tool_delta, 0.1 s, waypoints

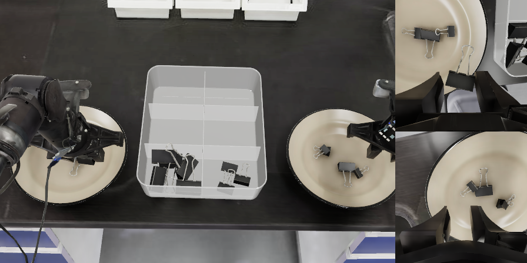R 349 749 426, -1 99 17, -98 -4 19, 23. L -192 723 405, 13 98 15, 99 -12 -6, 33. Camera 853, 1 84 53, 100 -1 0

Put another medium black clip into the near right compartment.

R497497502500499500501 L502499492501501500496
